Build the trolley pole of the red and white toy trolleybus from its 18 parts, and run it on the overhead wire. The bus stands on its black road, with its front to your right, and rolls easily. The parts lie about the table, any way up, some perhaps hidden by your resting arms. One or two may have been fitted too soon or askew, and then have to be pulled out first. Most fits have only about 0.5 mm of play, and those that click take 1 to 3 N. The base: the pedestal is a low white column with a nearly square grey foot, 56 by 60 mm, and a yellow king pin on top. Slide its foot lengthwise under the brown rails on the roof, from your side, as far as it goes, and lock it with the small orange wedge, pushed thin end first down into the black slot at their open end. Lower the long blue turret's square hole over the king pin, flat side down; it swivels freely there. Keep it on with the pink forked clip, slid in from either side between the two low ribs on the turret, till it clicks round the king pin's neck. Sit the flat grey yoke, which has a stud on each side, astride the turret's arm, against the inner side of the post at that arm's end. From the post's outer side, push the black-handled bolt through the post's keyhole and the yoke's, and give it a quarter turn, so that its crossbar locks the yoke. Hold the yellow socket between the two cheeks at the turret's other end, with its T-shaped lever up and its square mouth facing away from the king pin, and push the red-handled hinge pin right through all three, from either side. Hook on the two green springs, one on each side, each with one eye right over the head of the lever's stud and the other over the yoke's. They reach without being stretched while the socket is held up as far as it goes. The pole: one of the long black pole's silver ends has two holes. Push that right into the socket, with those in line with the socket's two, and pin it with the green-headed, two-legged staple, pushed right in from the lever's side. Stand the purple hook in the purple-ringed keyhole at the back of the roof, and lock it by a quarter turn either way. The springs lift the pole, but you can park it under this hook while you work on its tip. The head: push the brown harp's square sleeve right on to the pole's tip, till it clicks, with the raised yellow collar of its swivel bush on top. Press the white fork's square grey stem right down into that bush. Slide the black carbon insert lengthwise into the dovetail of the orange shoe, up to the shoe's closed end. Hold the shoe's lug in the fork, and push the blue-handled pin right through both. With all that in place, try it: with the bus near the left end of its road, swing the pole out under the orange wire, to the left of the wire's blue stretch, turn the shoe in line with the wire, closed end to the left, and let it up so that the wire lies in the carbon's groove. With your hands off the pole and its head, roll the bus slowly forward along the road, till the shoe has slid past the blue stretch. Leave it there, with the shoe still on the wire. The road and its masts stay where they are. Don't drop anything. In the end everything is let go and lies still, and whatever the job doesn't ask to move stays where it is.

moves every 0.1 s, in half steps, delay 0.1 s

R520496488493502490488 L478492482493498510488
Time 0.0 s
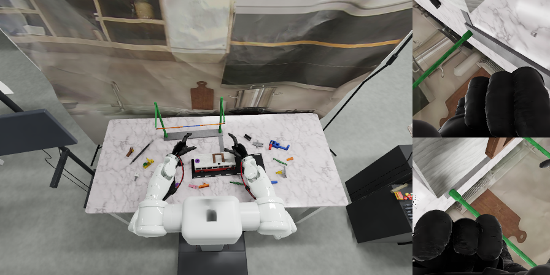C559 R521809423403507521478483404098e581784301 L468813426596516524473526593096e413784302

R538492475484502479488 L455484463485496522488
R532488481490502485500 L464482471490498516500
R529484481491502486491 L467480468490500516489
R538490472484502479490 L457482458485498522488
R532486481490502485500 L464480471490498516500
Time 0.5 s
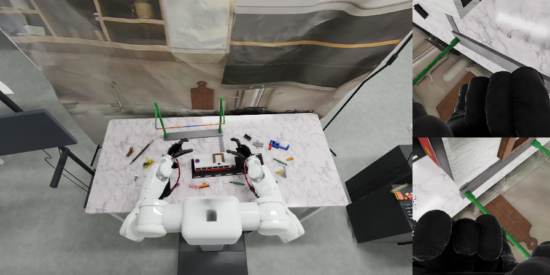C559 R529808418405524521473475407078e588781298 L459810418592533523466532589075e405780297

R529486481490502485491 L468482470490498516489
R539492474484504479490 L455482460485498522489
R531488482491502486500 L467482471490500516500
R529486481490502485491 L467482471490498516489
R540490472484504479490 L455484460485496522488
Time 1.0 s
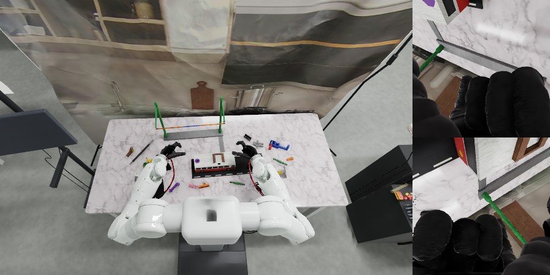C559 R537805413411540520466469411063e597775295 L449806410585548521459535584057e395773293

R531486482490502485500 L465482472490498516500
R524490484490500487491 L471484475492500514489
R528492482490502485491 L470486471488500516488
R528488485491502486500 L468484475490498516500
R518494487493500490500 L478488482495498511500
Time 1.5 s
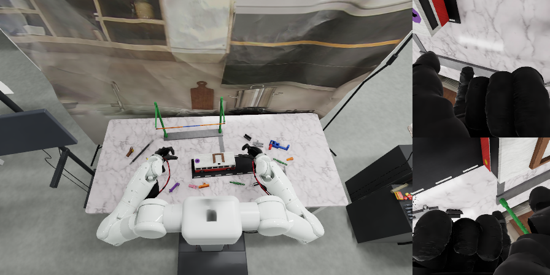C559 R545803408418554517460465415046e604769295 L440803403576563516452538579036e387765291

R518494490494500492490 L491494489
R518494490494502492490 L498498496
R517494491494502492500
R513496493494500492500
R513494493497500492500
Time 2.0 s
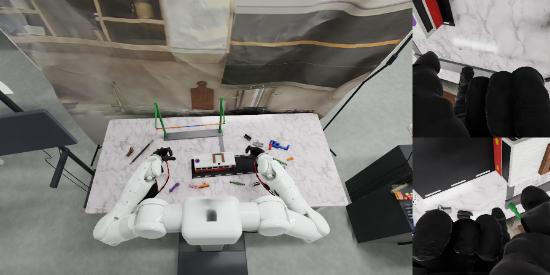C559 R550803405422561514456463418036e608764296 L438802401574566516450537578036e385762291

R513494493497500494500
R511496491496502493500
R510498496497502494500
hold
hold
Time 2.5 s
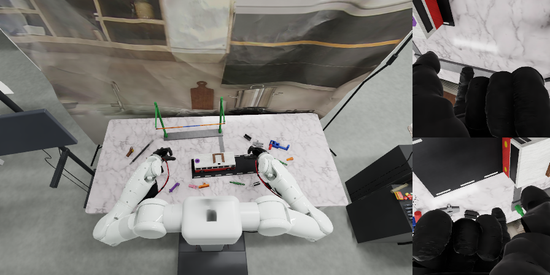C559 R552802403426566513454463420036e610761296 L438802401574566516450537578036e385762291

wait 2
R527502512506498500500 L472502512506502500500
R553506526510498501500 L445506522511502500500
R560510524508502500500 L440510522510498501500
R558510523510502498500 L440512520508498500500
R564510526511502500500 L435512524511500500500
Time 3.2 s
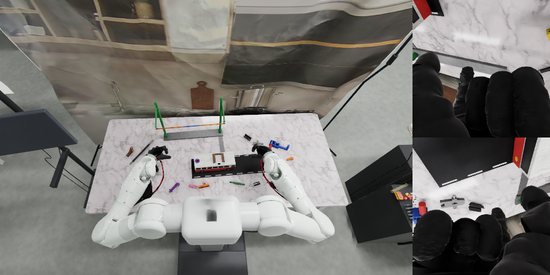C559 R560802407425564515455468416036e611761294 L430802404574564519452532582036e385762288

R558510523508502500500 L441512521510498501500
R558510523508502500500 L442510520508498500500
R557508524510500501500 L442508522508500500500
R556510523510502501500 L442510522508498500500
R534506513 L468506513
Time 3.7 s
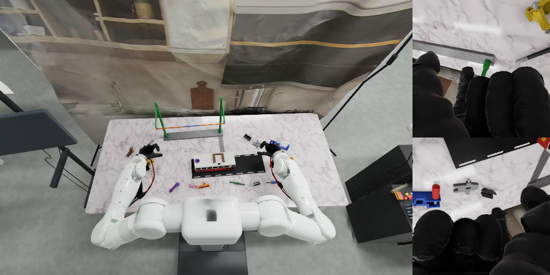C559 R574804414425563521456476413036e611760293 L416804410574563524452524585036e384761287

R527506509503502500500 L473504510504498498500
R527504512506500500500 L475502512506500500500
R529502514 L471502513506498500500
R523502511504502501500 L476502510
R519500510 L480502509504500498500
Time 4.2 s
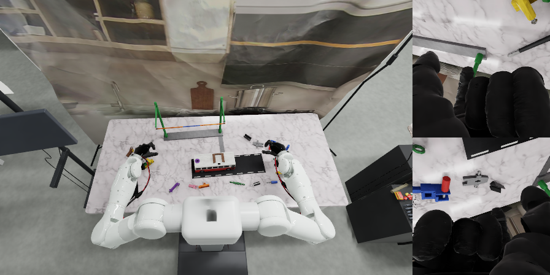C559 R581805416425562524456480413036e611760293 L409805412574562527452520585036e384761287

R517502508503500500500 L483500509
R517500508 L485500507503498500500
R516502507503502500500 L485500507
R516502507504502501500 L485502507503500500500
R510500504 L489500506
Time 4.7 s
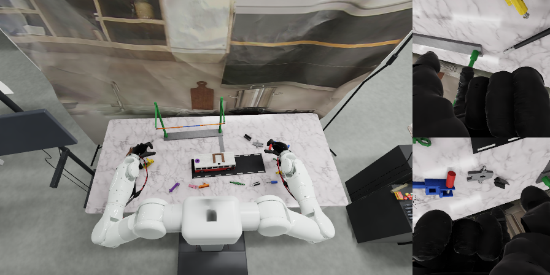C559 R584806418425561525456482412036e610761294 L405805414574561528452518586036e384761288

R506500503 L496500504
hold
hold
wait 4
R512496473496496496500 L492496470497502503500
R523492444490494493500 L483494442492506506500
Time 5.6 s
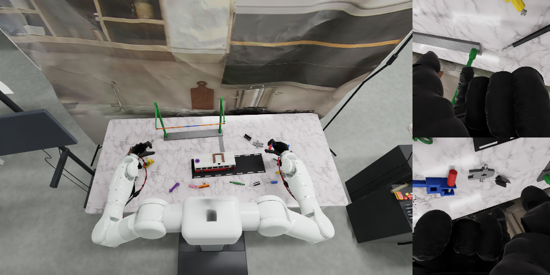C559 R585806417425561525456482412036e611760293 L404805414574561528452518586036e384761288

R523492442489494492500 L479492441490506507500
R520492442490494490500 L478492440489506509500
R521492434490494490500 L479492433486506509500
R520492442489494492500 L482492441489506509500
R521492440489494492500 L482490441490506507500
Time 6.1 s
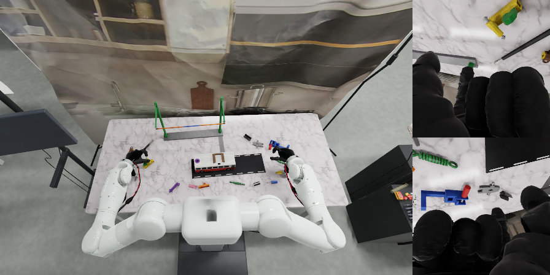C559 R591803403428568516459477412036e614752283 L399804399571568518455523586036e381753277

R523490436489494492500 L479490433489506509500
R523494442490496493500 L480492440490504507500
R523492442491494492500 L482492441489504506500
R521492440489494492500 L480490440489504506500
R521492446490496493500 L480490445490504507500
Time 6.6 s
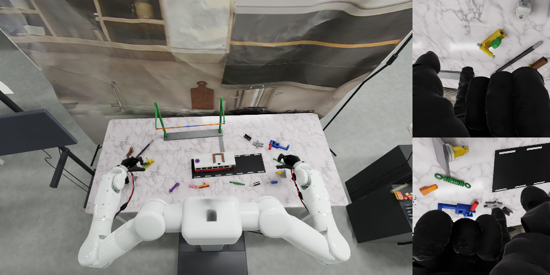C559 R597801388432573505462471412036e613747272 L395802383568573508458529586036e383749268

R512494470496498496500 L487494468496502504500
R509496473496498496500 L491494475496502504500
R509496470494496494500 L492496470496504504500
R511498471496498496500 L491494472496504504500
R508498477497498497500 L492496476
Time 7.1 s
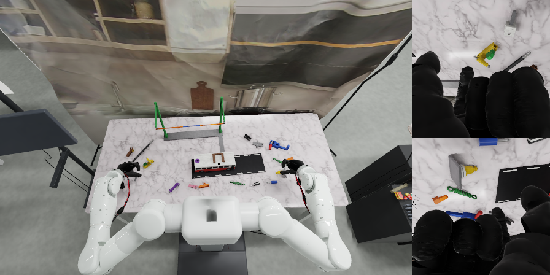C559 R600800379435576500463468413036e611746266 L391800374565576502459532586036e385748262

R505498480496498499500 L495496482497502503500
R504498484497498497500 L497498483
R503498486497498497500 L495496485496502502500
R504500484 L495496485
R504498484496498499500 L495496487497500503500
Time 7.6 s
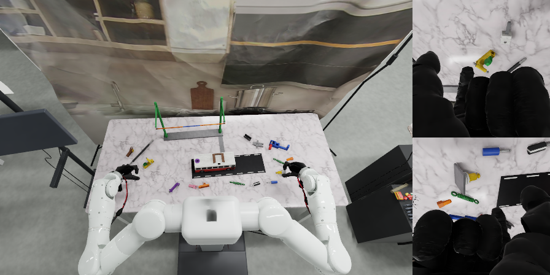C559 R602799375437577497464467413036e610745264 L390800370563577499460534585036e387747259

R503500489 L498498490
R501500496 L500498494
R499500499
hold
hold
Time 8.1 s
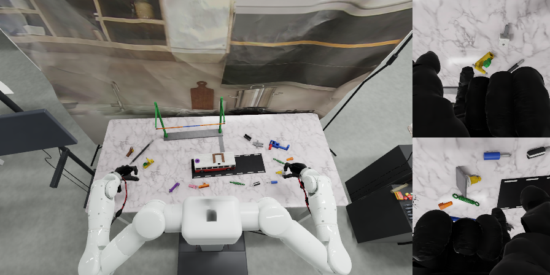C559 R602799373437578495464466413036e609746263 L389799368563578499460534585036e387747258

Re487526499
Re472552501
R496498502e465564505
R497498503e461568509
Re455572515
hold
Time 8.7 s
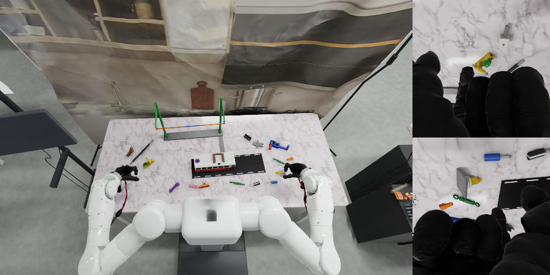C559 R603799373437578495464465413036e604755263 L390799368563578499460534585036e387747258

hold
R499504499
R499504499
hold
hold
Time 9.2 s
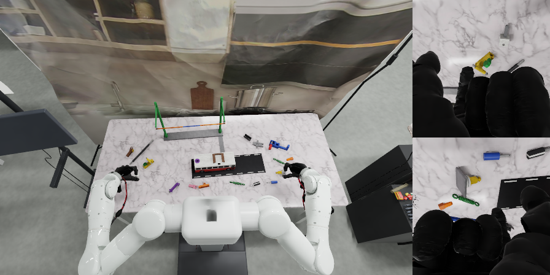C559 R602799373437578495464466413036e601760265 L390799368563578498460534585036e387747258

R503514506502496483500
R505526513505494469500
R496530516506492467500
R496532516505492466500
R496532516505492466500
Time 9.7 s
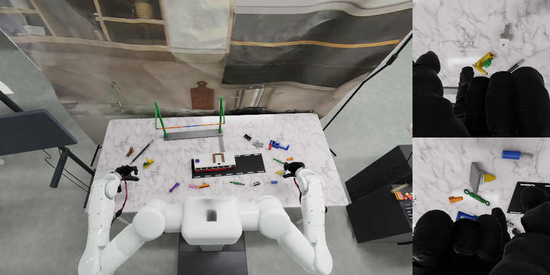C559 R604804376456590497461477411036e600761265 L390799368563578498460534585036e387747258

R493530516505490466500
R496530516505490466500
R496532516505490466500
R496532516505492466505
R495532514505492466505
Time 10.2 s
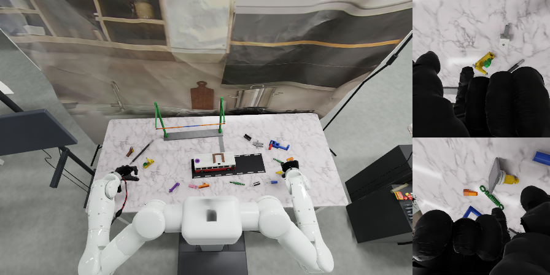C559 R606812381488599500463495407037e601760265 L390799368563578498460534585036e387747258

R495532517506490467500
R498534517505490469500
R499534516505492466500
R499534518505492466500
R498536517505492466500
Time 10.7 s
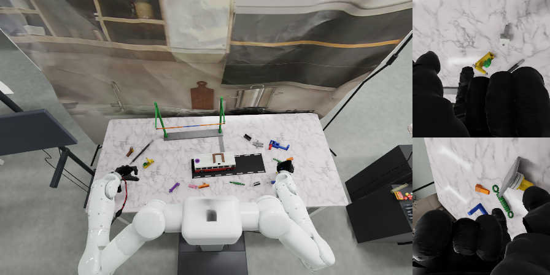C559 R606819385521598506472512405039e603760269 L390799368563578498460534585036e387747258

R500534517505492466500
R497522509501496482500
R499518510502498483505
R503516514505496477505
R499524510502496480500
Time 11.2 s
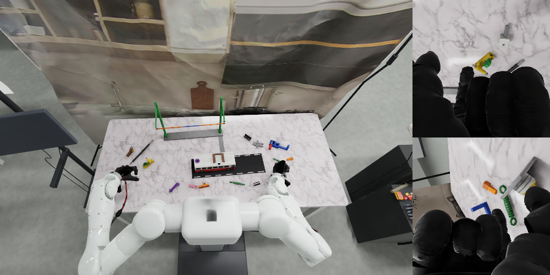C559 R607825389544589512481522404042e603764274 L390799368563578498460534585036e387747258

R500514506501498490500
R500510506503498491500
R503510508504498487500
R502514507503498486500
R502514507503498486500
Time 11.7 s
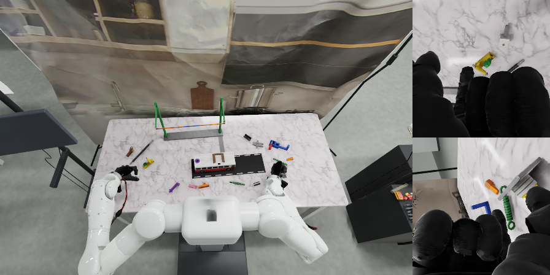C559 R607829390554583515487526404043e601767277 L390799368563578498460534585036e387747258

R502514507503498489500
R499508504501500493500
hold
hold
hold
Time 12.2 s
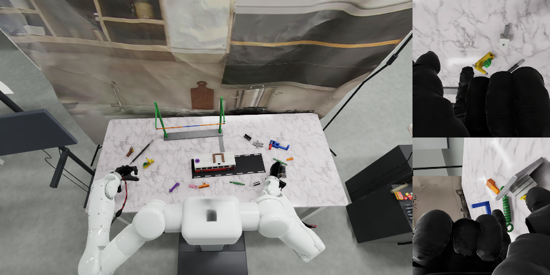C559 R607831391560578516491527404043e600769279 L390799368563578498460534585036e387747258

hold
R510514504501502501500
R517528505499502501500
R516526504
R511520505500502500500
R510518504
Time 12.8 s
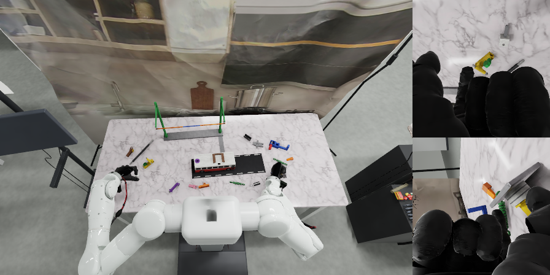C559 R610835392560579516489527404043e599770280 L390799368563578498460534585036e387747258

R509518503
R506510503
R506510503
R506510503
R504510501
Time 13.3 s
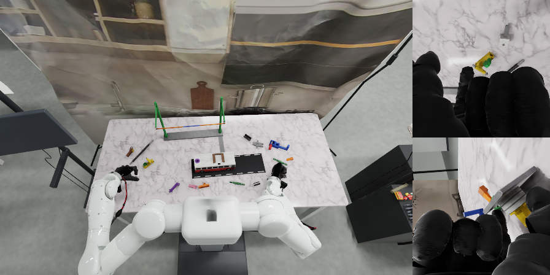C559 R612838393560578515489527404043e598772282 L390799368563578498460534585036e387747258

R503508500499502501494
R501508501499502501494
R501508501500500500492
R500508500500500500494
R500504500500500500466
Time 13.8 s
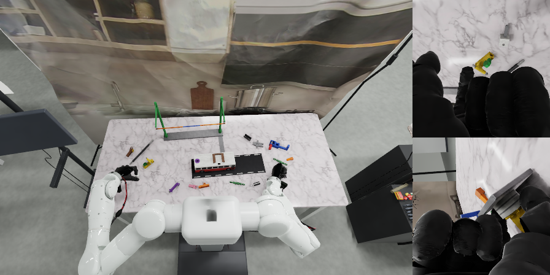C559 R613840393560579515488527404034e597772282 L390799368563578498460534585036e387747258

R499500501500500500468
R499498501500500500474
R499498501500500500474
R499498501500500500474
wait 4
R500484500
R500470500
R504462501
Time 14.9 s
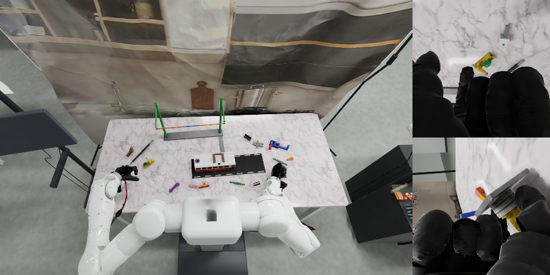C559 R612839393560579514488527404029e597772282 L390799368563578498460534585036e387747258

R504462498
R504476498
R503492500
hold
hold
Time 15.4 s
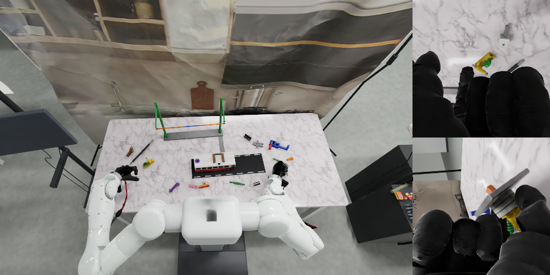C559 R612833393560579515488527404029e600769280 L390799368563578498460534585036e387747258

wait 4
R471476489499498516490
R439454480496496533490
R426446485498494534490
R433454486498494531490
R450470488499496521490
R450480488498496523490
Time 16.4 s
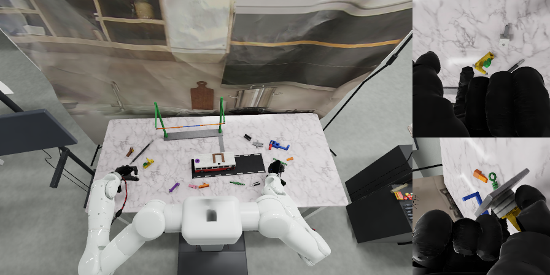C559 R599825389538592513485520403028e603764275 L390799368563578498460534585036e387747258

R436492483495496531490
R453492488499498521490
R453498488499498521490
R437504484496498530490
R453500488498498523490
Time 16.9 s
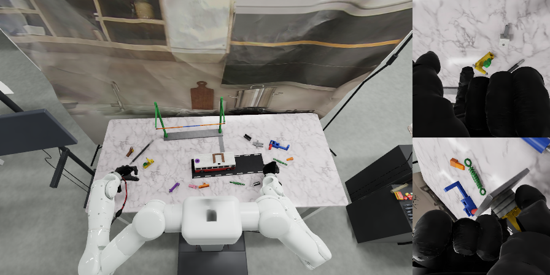C559 R585824385516598510483513402028e602763271 L390799368563578498460534585036e387747258

R453500488498498523490
R440502484496498530490
R452502487498498523490
R453500488499498521490
R437502484498496531490
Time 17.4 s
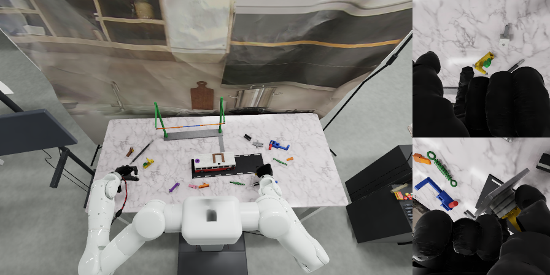C559 R573825382494600507483506402028e599764268 L390799368563578498460534585036e387747258

R453502488498496523490
R456502488496498521490
R439504486496498530490
R453502488498498523490
R452504484498498523490
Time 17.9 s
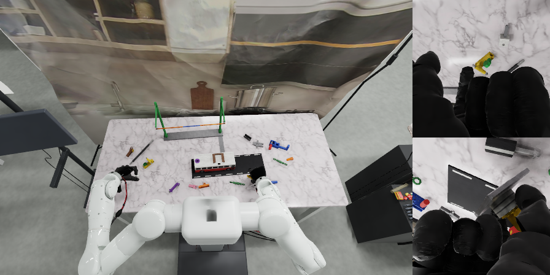C559 R559826378471596503485499401028e596766265 L390799368563578498460534585036e387747258

R437504482496498530490
R452506484498498523490
R452506487498498523490
R437508482495496531490
R452506487496498524490
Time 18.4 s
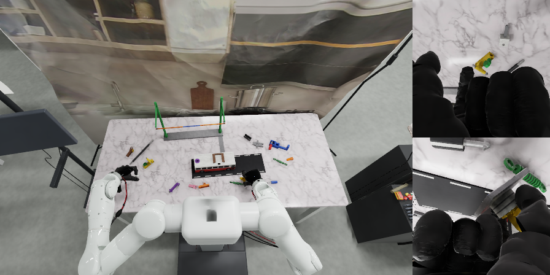C559 R546827374450587500488493401028e592767263 L390799368563578498460534585036e387747258

R453506488496498521490
R436504486496496530490
R450504488498498523490
R453504488498498523490
R437504484495498531490
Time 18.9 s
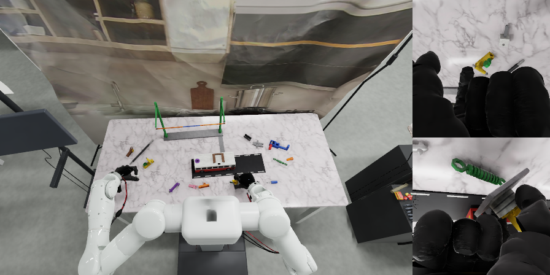C559 R533828371433574496493488401028e588770262 L390799368563578498460534585036e387747258

R450506485496498524490
R453504488498498523490
R449504487496498524490
R449506487498498523490
R460508492499498518490
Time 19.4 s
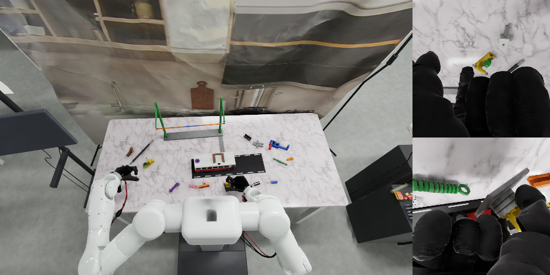C559 R521829367418557492498484401028e583772262 L390799368563578498460534585036e387747258

R469512492497498514490
R474512495497500511490
R480506498499500510490
R487508499
R494510500
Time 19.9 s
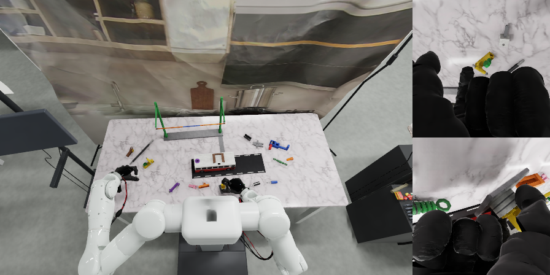C559 R515832365413548491500482402028e580775262 L390799368563578498460534585036e387747258

R494512500
R494512500
R494514500
R496508502
R496500502
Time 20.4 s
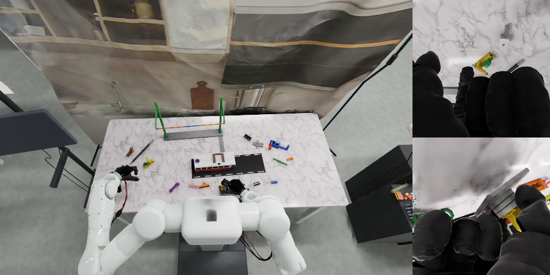C559 R515836365413548491501482402028e579775263 L390799368563578498460534585036e387747258

R494496503
R494498500
R494498500
R494498500
hold
hold
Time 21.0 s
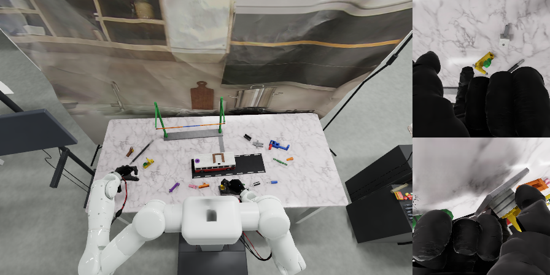C559 R514836365412547491501482402028e579776263 L390799368563578498460534585036e387747258

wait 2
R499504501
R499510501
R500514500497498500490
R501514501
R501508501
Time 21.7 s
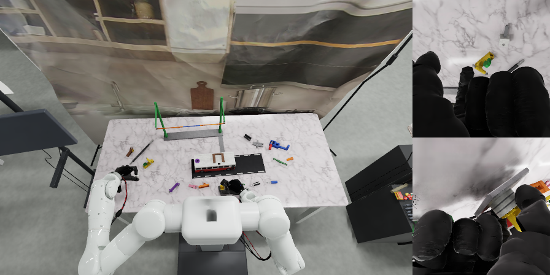C559 R514837365412547490501481402028e579776264 L390799368563578498460534585036e387747258

hold
hold
hold
R500500500500500500518
R500500500500500500518
R500500500500500500515
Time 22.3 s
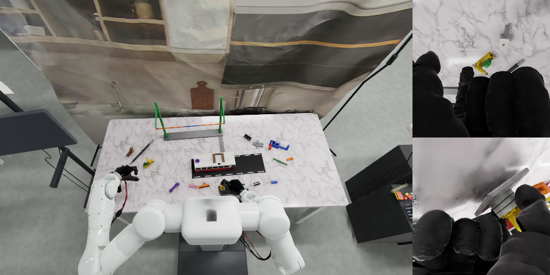C559 R514838366412547490502481402034e579777265 L390799368563578498460534585036e387747258

hold
hold
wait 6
R503480500
R504460501
R507458504504504496500
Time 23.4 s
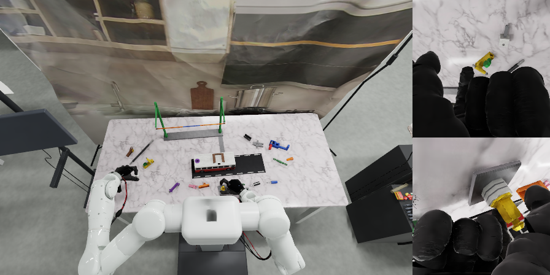C559 R514836365412547489502481402041e579776264 L390799368563578498460534585036e387747258

R507468504507506490500
R501484501510510481500
R499494501512514476500
R490498496514516477500
R490500496515516476500
